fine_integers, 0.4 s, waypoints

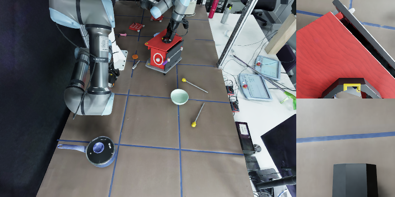R 47 -277 43, -2 -20 -98, -100 10 0, 86. L 484 -18 263, -27 -6 -96, 15 -99 2, 83. Camera 404 -1125 1024, -3 57 -82, 100 7 1
4730,-27650,4345,20055,-22083,2095,8570,48445,-1803,26325,30661,2292,-4257,8258

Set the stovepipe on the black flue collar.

4727,-27973,3144,20086,-22070,2090,4547,48346,-1792,25343,30696,2313,-4280,4183
